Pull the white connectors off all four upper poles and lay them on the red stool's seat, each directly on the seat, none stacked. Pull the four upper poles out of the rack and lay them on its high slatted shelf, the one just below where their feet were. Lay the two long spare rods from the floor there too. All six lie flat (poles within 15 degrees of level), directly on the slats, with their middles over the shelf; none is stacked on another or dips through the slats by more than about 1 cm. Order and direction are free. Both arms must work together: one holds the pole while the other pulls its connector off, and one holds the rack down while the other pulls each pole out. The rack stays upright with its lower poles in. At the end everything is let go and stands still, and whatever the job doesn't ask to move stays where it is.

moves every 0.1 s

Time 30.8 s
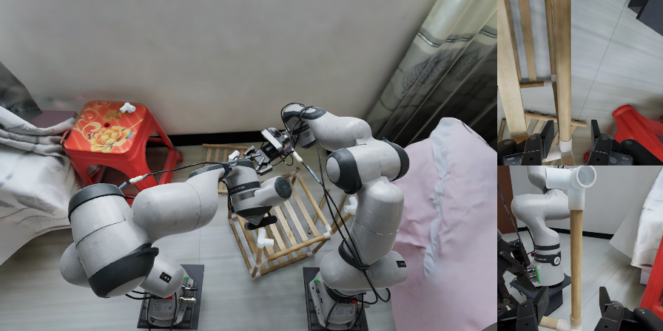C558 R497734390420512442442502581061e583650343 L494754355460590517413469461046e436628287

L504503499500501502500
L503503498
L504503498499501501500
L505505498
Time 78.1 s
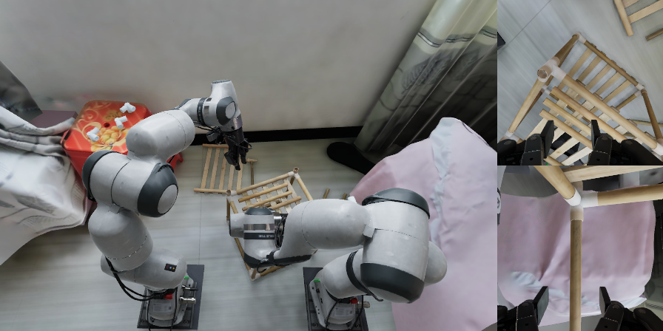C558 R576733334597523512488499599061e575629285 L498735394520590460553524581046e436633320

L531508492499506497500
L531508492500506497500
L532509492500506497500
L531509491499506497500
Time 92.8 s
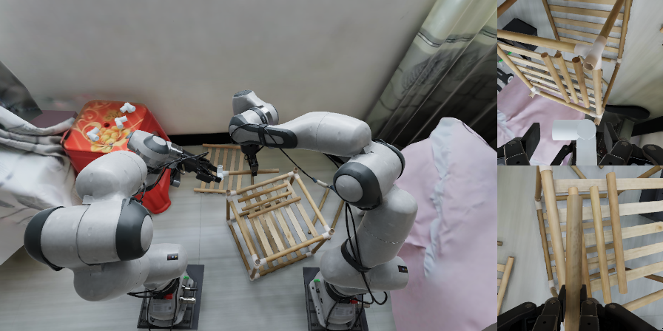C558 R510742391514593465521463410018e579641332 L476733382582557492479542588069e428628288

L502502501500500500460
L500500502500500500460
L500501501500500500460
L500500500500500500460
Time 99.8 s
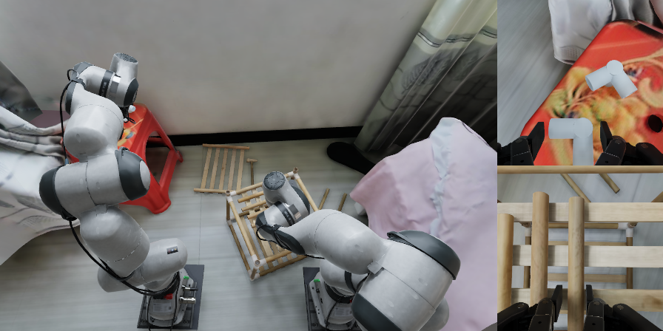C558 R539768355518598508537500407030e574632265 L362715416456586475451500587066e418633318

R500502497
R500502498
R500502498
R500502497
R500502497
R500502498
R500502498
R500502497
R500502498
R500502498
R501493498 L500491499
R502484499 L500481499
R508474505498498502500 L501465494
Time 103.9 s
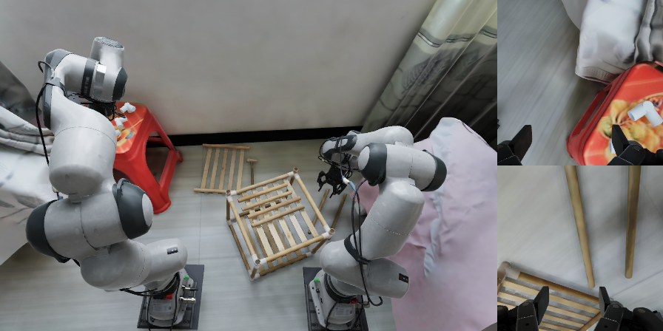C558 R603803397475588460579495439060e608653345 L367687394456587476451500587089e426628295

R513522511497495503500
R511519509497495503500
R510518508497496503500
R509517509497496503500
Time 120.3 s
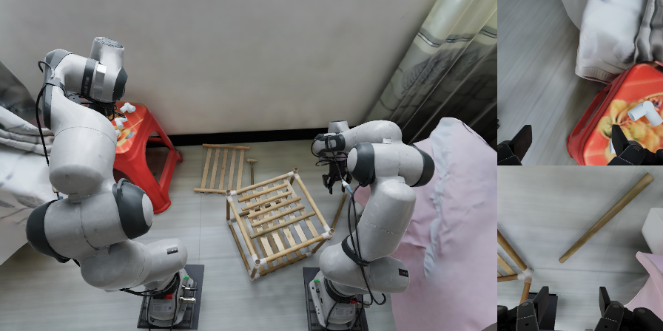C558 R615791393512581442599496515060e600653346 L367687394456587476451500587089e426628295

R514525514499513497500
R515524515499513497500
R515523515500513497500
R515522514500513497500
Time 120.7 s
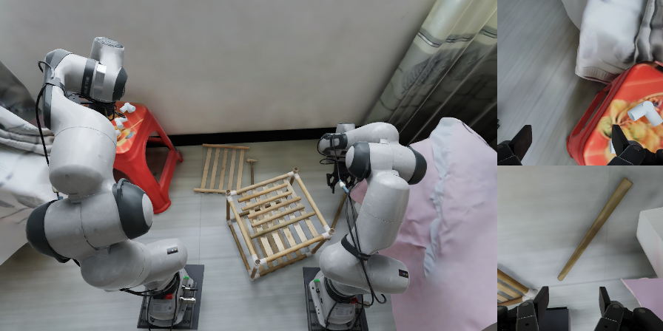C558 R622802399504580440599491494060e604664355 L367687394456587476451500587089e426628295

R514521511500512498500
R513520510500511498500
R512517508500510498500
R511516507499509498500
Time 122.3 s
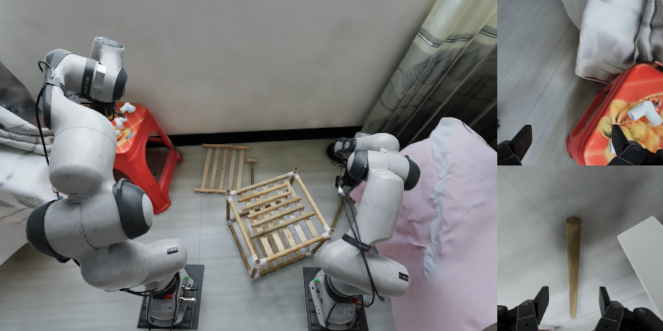C558 R636823403486579441588483456060e615685362 L367687394456587476451500587089e426628295

R502503502500503500500
R499500502
R498498502
R498498501
R499498501
R499498501
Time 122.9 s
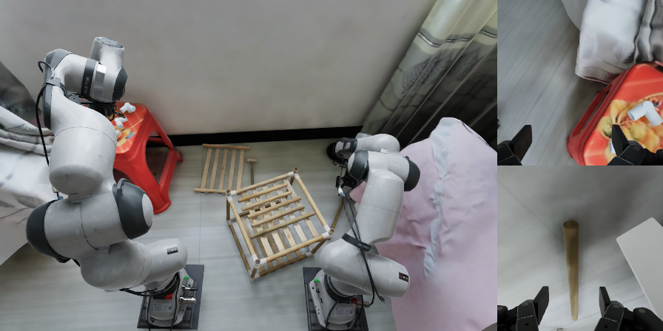C558 R637823403485579441587483455060e615686363 L367687394456587476451500587089e426628295

hold
hold
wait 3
R499505498500500500490
R498510495500500500490
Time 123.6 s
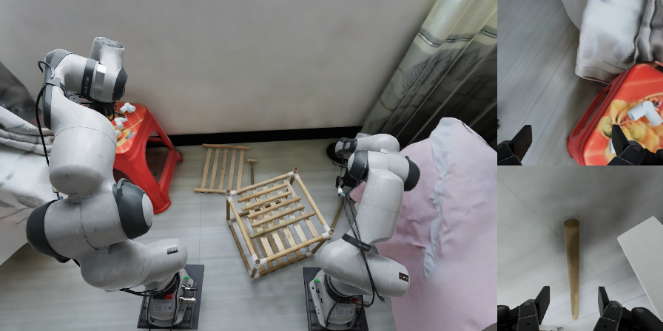C558 R636824403485579441587483455054e615686363 L367687394456587476451500587089e426628295

R497517492501501500492
R497519492
R498512495
R499510497
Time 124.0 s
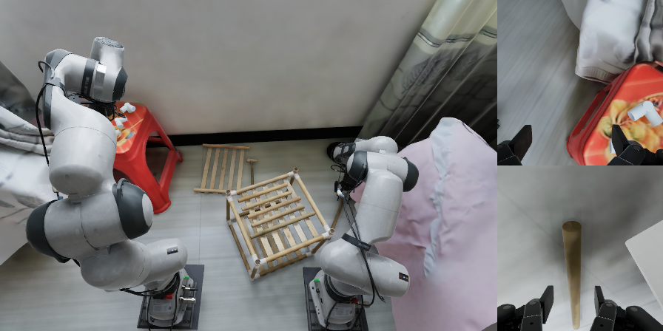C558 R635830399484579441587483454050e615688363 L367687394456587476451500587089e426628295

R499510497
R498511496
R499510497
R499507498
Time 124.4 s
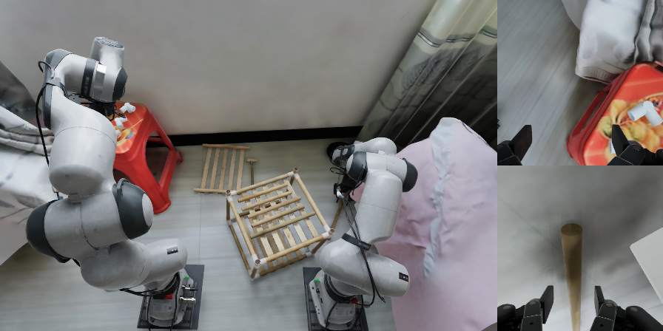C558 R634833398484579441587483454050e615689363 L367687394456587476451500587089e426628295

R499507498
R499506498
R499505499
R499506498
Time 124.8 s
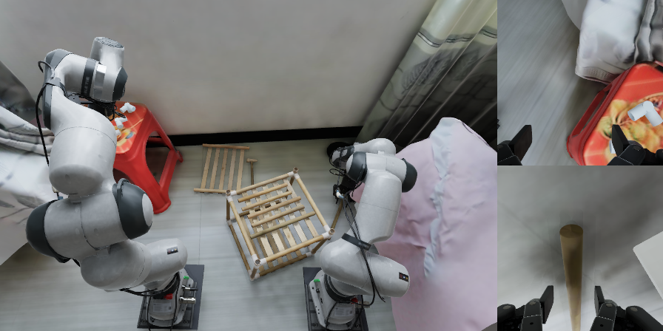C558 R634835397484579441587483454050e615690364 L367687394456587476451500587089e426628295

R499507498
R499505499
hold
hold
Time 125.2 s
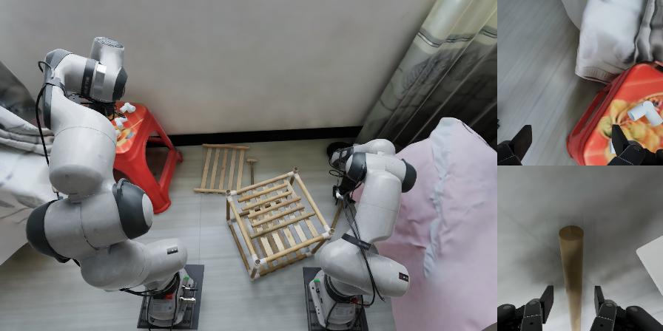C558 R634837396485579441587483454050e615691364 L367687394456587476451500587089e426628295

hold
R500500501500501500460
R500500501500500500460
R500500501500500500460
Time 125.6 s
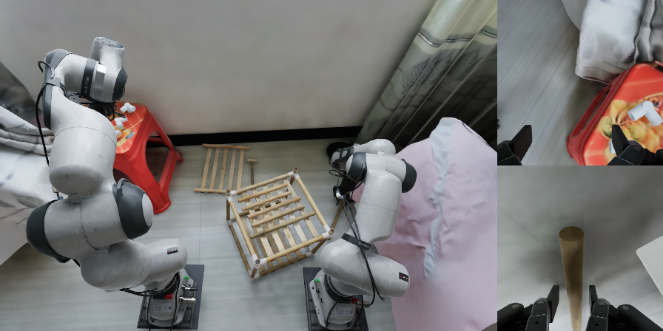C558 R634836396484580442587483454033e616691364 L367687394456587476451500587089e426628295

R500500500500500500462
R500500500500500500472
R500500500500500500482
R500500500500500500483
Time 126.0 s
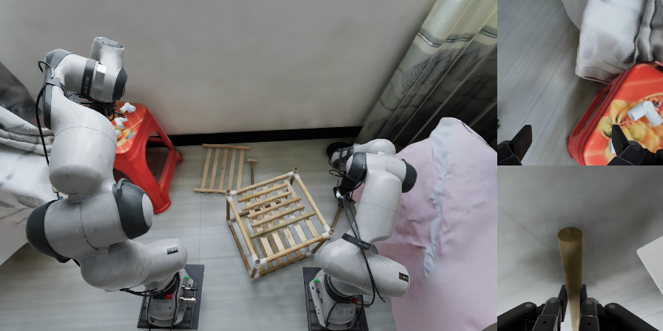C558 R634836396484580442587483454018e616690364 L367687394456587476451500587089e426628295

R500500500500500500483
R500500500500500500483
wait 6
R500497500
R500493500
R500486500
R500481499
R500484499
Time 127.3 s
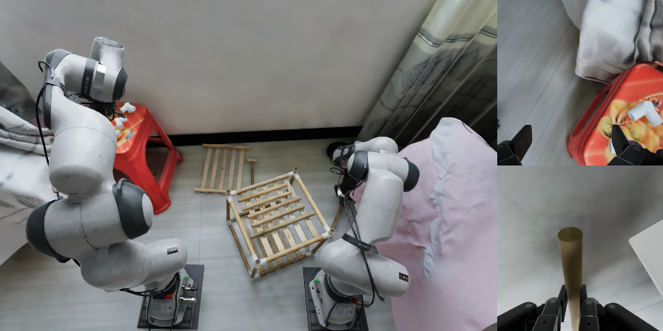C558 R634831397484580442587483453018e615687363 L367687394456587476451500587089e426628295

R500489498
R499496498
R499499499
hold
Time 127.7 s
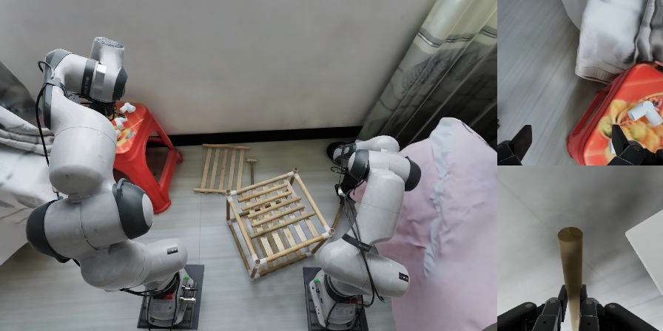C558 R634829397484580441587483453018e615684362 L367687394456587476451500587089e426628295

hold
R496494500500496500490
R492488500500493500490
R484475498500487500490
R480467495500483501490
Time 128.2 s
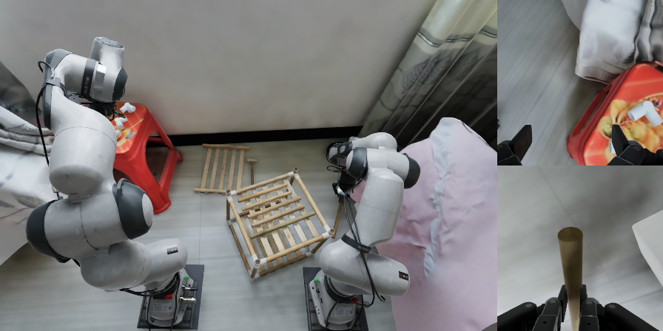C558 R629822397492580440593484467018e611679361 L367687394456587476451500587089e426628295

R476463491501482501490
R477463488502482502490
R478463482503482503490
R479461476503483504490
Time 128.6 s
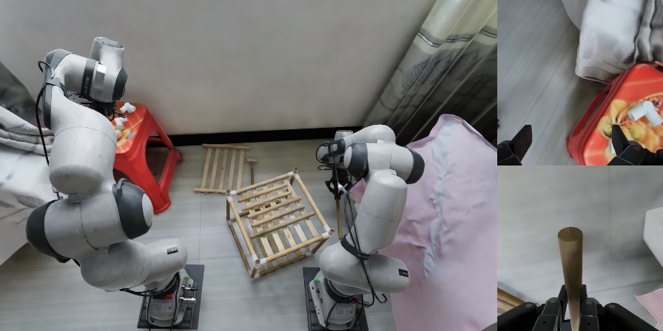C558 R619807394506582443599489494018e602662353 L367687394456587476451500587089e426628295

R480460473503483504490
R482460471502483504490
R480461469501483503490
R479463480504482503490
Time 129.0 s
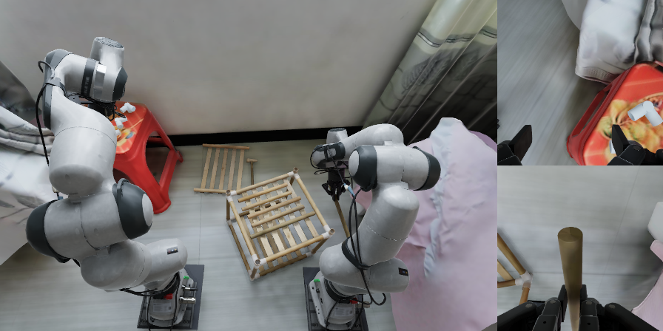C558 R611790384516585450598494520018e597644337 L367687394456587476451500587089e426628295

R478463479503482503490
R479464478503482504490
R479466478503482503490
R477466478503482502490
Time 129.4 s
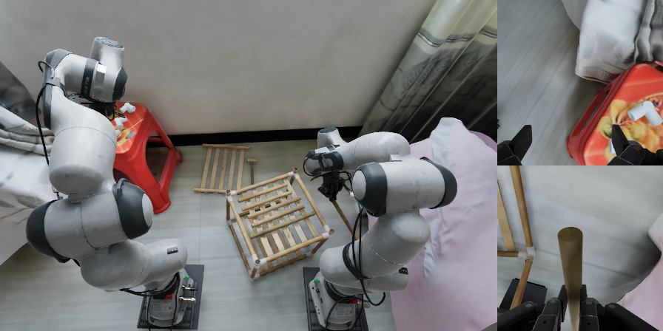C558 R601775376525588459588496547018e591633317 L367687394456587476451500587089e426628295

R475469479503482501490
R476470480502483501490
R478476481501484500490
R478479482500486500490
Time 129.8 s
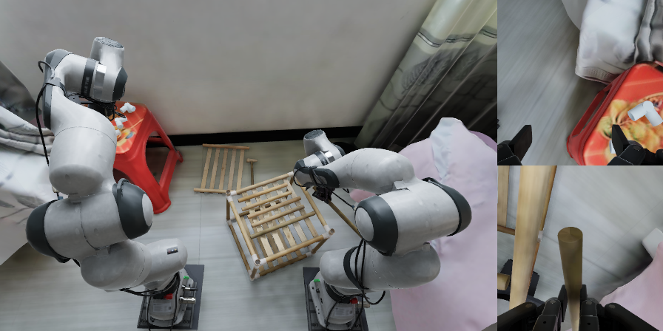C558 R591763369534589470573495568018e586628297 L367687394456587476451500587089e426628295

R477483482500485500490
R476484482500485500490
R474488480500485499490
R473490479499484498490
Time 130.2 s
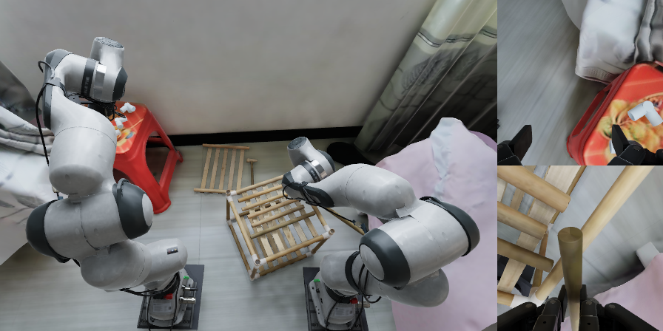C558 R580756362542588479555494583018e584628284 L367687394456587476451500587089e426628295

R473493480499484498490
R473494480499485498490
R473495480498485498490
R473496480498485498490
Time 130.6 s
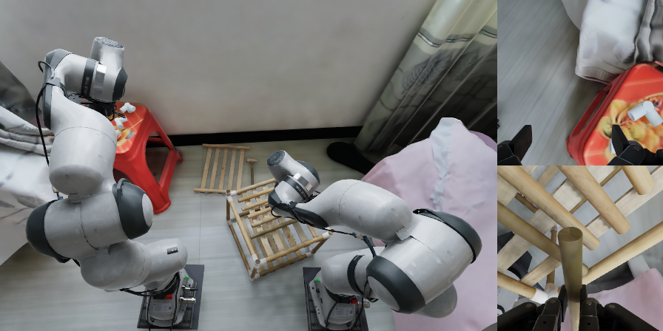C558 R568754355550586488533494594018e585629276 L367687394456587476451500587089e426628295

R473496480499485498490
R474497479499485498490
R473497479499486498490
R473498480498486499490
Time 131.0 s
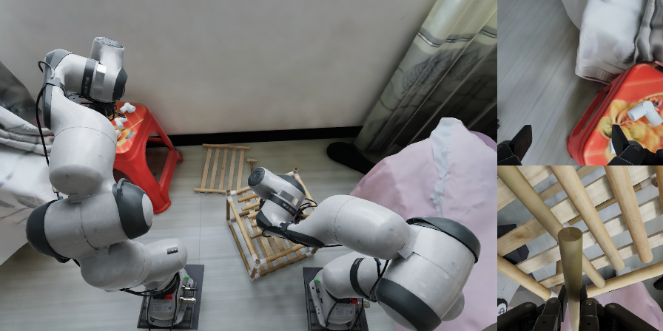C558 R556753347554584499510494599018e586629272 L367687394456587476451500587089e426628295

R473498479498487499490
R474498478498488498490
R474499478499487498490
R474500479498488499490
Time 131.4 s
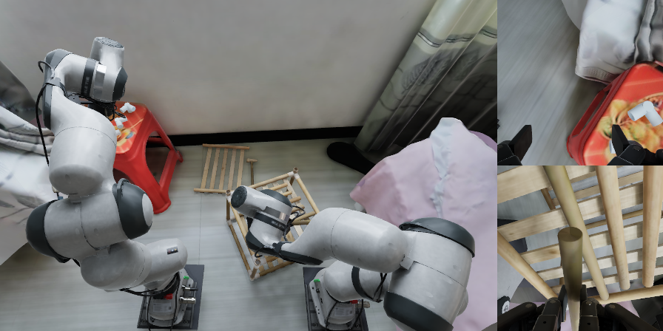C558 R545752339556583509489496599018e586630270 L367687394456587476451500587089e426628295

R477502480498489499490
R479502483498490499490
R481505484499490499490
R482506486499491499490
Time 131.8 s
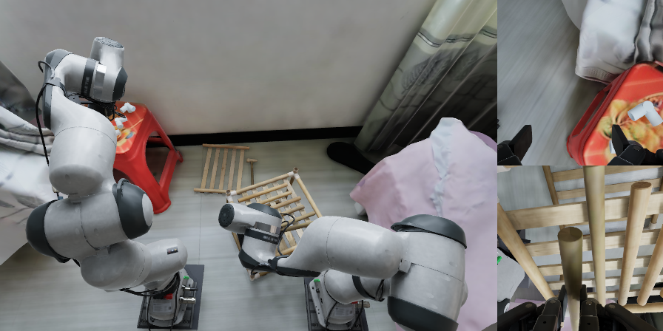C558 R536753332555582517474498596018e585629272 L367687394456587476451500587089e426628295

R486510489499493499490
R488511491499494499490
R491513494499495499490
R493514494500496500490
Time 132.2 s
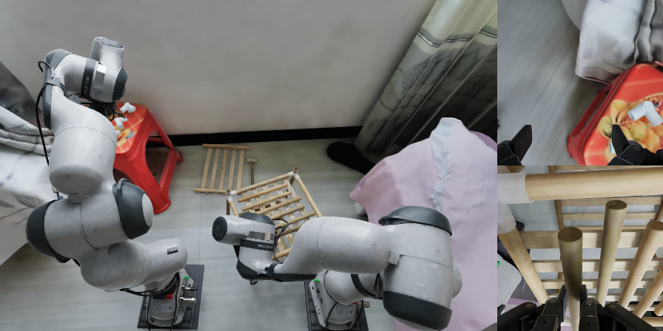C558 R532758329554581521465500594018e582629276 L367687394456587476451500587089e426628295

R496514497
R498512498
R499508499
R499506500
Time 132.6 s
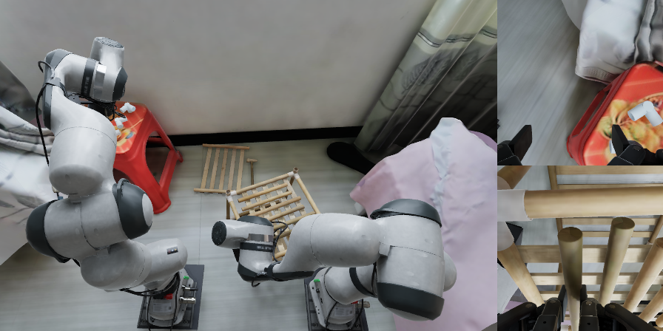C558 R531762328554581521464499593018e579629279 L367687394456587476451500587089e426628295

R499507500500499500490
R499508499
R499508499
R500507500
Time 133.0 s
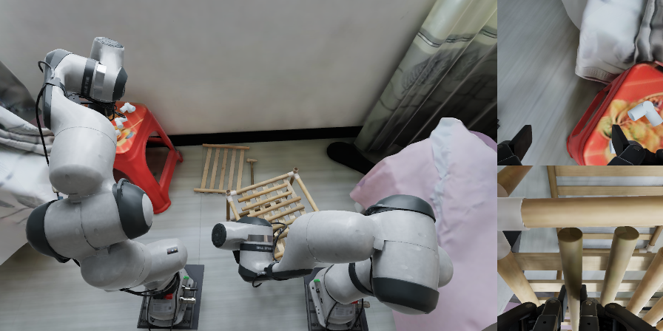C558 R530764328554581522463499593018e578629281 L367687394456587476451500587089e426628295

R500506500
R500504499499500500514
R500502499499500500513
R500501500500500500513
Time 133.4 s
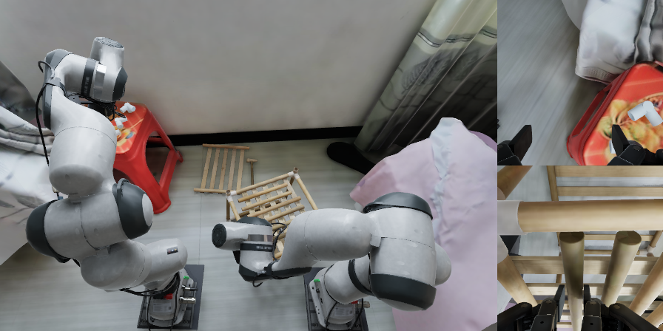C558 R530766328554581522463500593028e577629283 L367687394456587476451500587089e426628295

R499501500500500500505
R499501499
hold
hold
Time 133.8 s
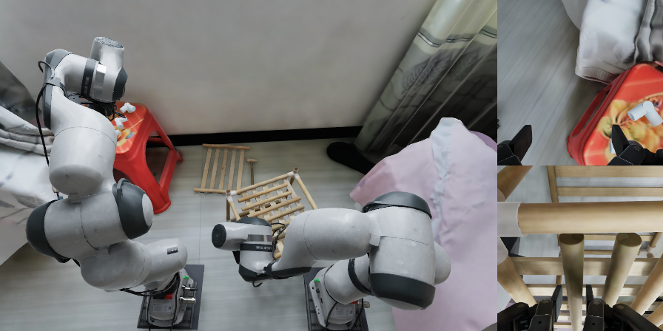C558 R530766328554581522463500593030e577629282 L367687394456587476451500587089e426628295

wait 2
R501492500
R502483501
R508468504
R513460505
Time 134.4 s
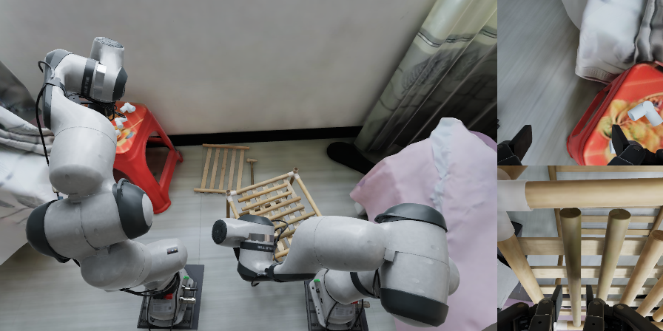C558 R532757329554581522463499593030e582629275 L367687394456587476451500587089e426628295

R520463508
R524471510
R526479512499500500540
R524481511499500500540
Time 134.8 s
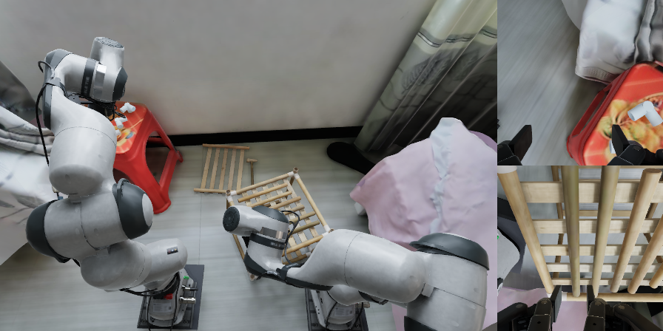C558 R542745334554581521464500593037e593632262 L367687394456587476451500587089e426628295

R521483509499499500540
R519486508500499500540
R518487508500500500539
R517488507500500500530
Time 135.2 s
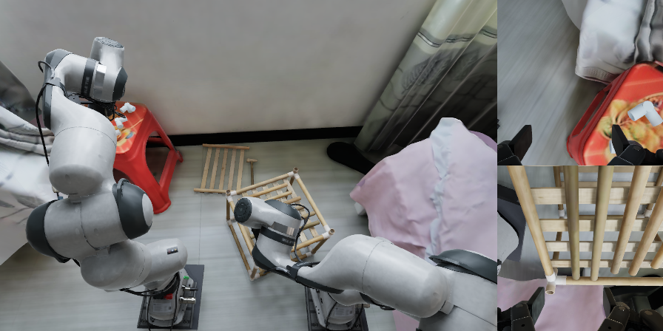C558 R549739337554581521464500593073e599635256 L367687394456587476451500587089e426628295

R515489507500499500521
R514490506500499500512
R513492505
R512492505
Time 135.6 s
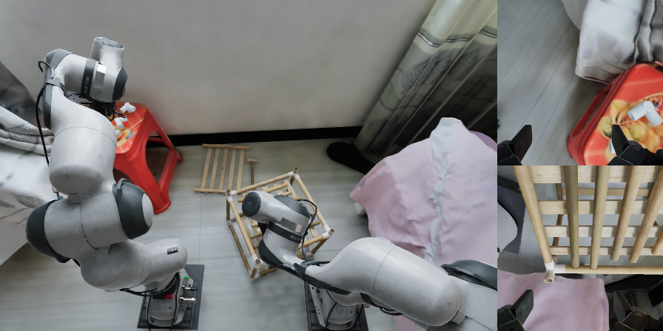C558 R555735340554581521464500593089e603637252 L367687394456587476451500587089e426628295

R511493505
R510493505
R509494504
R509494503
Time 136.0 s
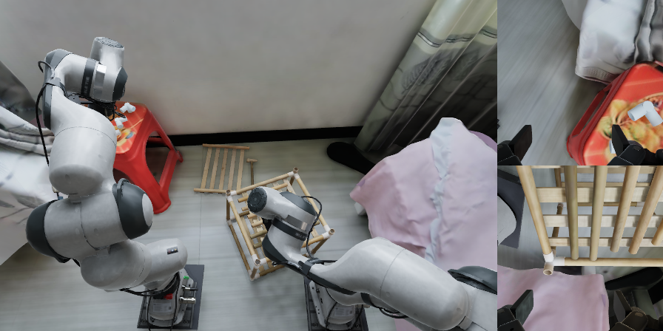C558 R558732341554581521463500593089e605639250 L367687394456587476451500587089e426628295

R508494503
R508495503
R505498502
R503499501
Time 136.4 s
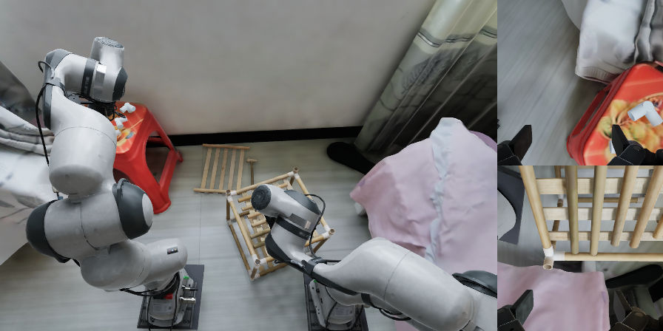C558 R560731342554581521464500593089e606640248 L367687394456587476451500587089e426628295

hold
hold
hold
hold
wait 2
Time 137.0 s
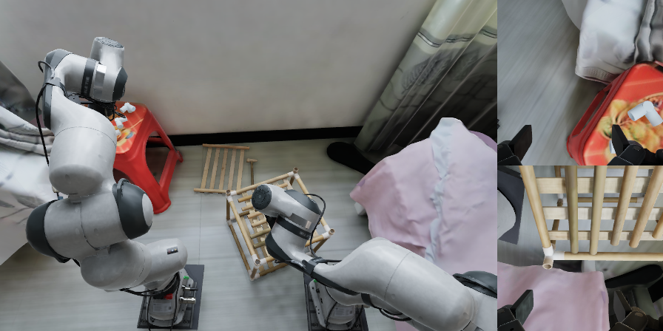C558 R561731342554581521463500593089e606640248 L367687394456587476451500587089e426628295

hold
hold
hold
hold
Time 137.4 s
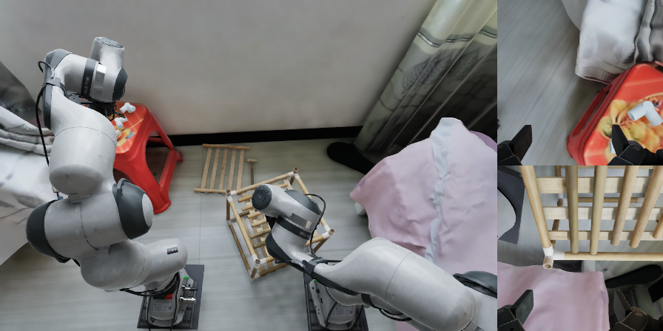C558 R561731342554581521463500593089e606640248 L367687394456587476451500587089e426628295

hold
hold
hold
hold
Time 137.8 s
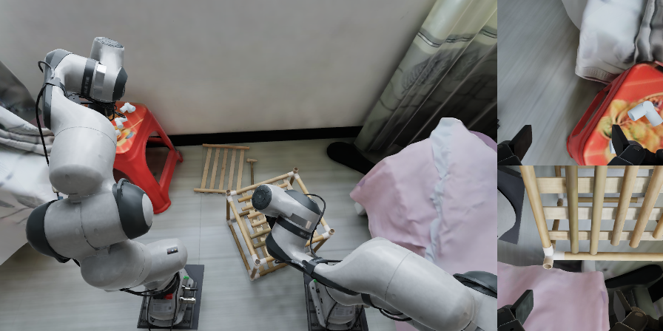C558 R561731342554581521463500593089e606640248 L367687394456587476451500587089e426628295

done
